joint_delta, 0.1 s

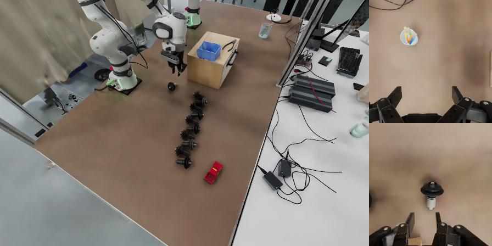R joints 3 -12 23 -156 5 139 114, 336 -376 132, -9 -7 -99, -100 5 8, 41. L joints -1 -1 1 -96 -1 96 1, 559 521 460, 3 -4 -100, -2 -100 4, 88. Camera 845 -1142 858, -29 49 -82, 87 49 -2

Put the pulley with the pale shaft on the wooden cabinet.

R495543509480489561545501
